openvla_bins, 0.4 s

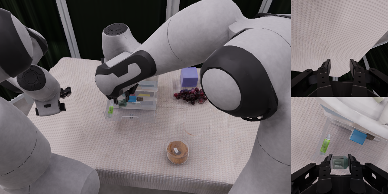R -93 7 972, -3 61 79, 95 -24 21, 31. L -347 -1 983, -14 15 98, -97 18 -17, 40. Camera 911, 1 -64 -77

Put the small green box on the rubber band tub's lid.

153 141 116 127 142 145 1 128 128 128 128 128 128 121
